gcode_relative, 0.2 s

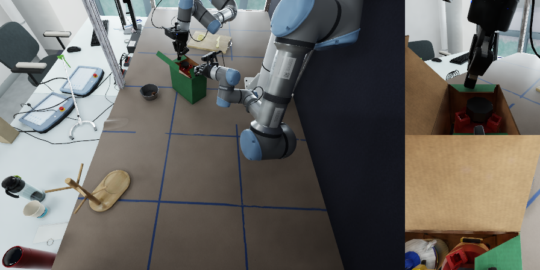R 567 -11 236, 18 18 -97, 70 -71 -1, 0. L 464 81 239, 65 -67 -35, -71 -70 0, 0. Camera 397 1103 1008, 1 -57 -82, -100 -3 1

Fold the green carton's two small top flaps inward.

T1 G91 G1 X-0.1 Y-0.1 Z0.4
